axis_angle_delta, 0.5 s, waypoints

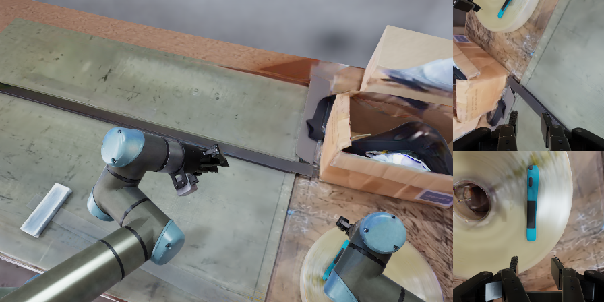R 454 -291 160, 32 -14 -94, 38 93 -1, 44. L 485 117 296, 46 -48 -75, -35 68 -65, 31. Camera 91 -27 1024, 51 16 -84, 30 -95 0

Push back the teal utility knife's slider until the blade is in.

done
